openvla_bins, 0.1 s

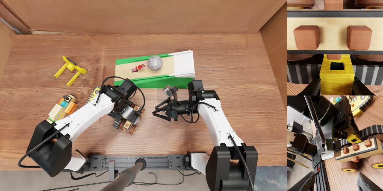R 54 66 688, -93 15 34, 27 -38 89, 43. L -108 82 795, 0 33 94, -48 83 -29, 32. Camera 850, 0 -33 -95

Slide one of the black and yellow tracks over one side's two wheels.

128 128 128 128 128 128 129 128 128 128 128 128 128 0
